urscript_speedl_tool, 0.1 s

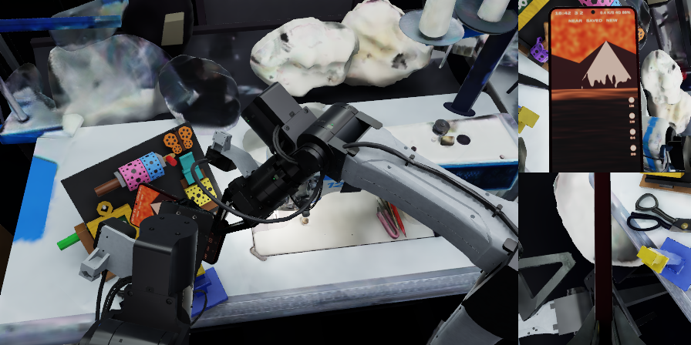R -57 558 300, -70 66 -28, 36 66 66, 9. L -117 544 277, -10 58 81, 31 -76 58, 98. Camera 820, 0 81 58, 100 0 0

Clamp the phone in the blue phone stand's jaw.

speedl(in_tool([-0.004, 0.001, 0.003, 0.00, 0.00, 0.00]), a=5) # right
rq_move(255) # right
speedl(in_tool([0.000, -0.003, 0.007, 0.05, 0.03, 0.02]), a=5) # left
rq_move(0) # left
